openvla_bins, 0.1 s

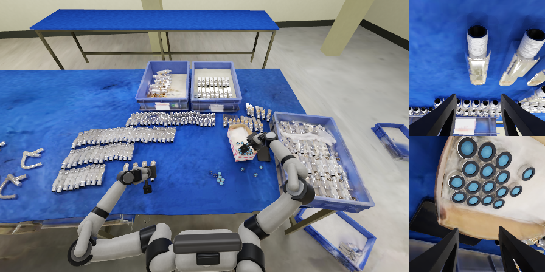R 308 60 1103, 3 36 93, -55 -78 31, 41. L -322 210 1028, -9 11 99, -99 11 -10, 45. Camera 1013, 2 -63 -77

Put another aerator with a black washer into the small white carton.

134 136 123 123 127 126 122 128 128 128 128 128 128 131
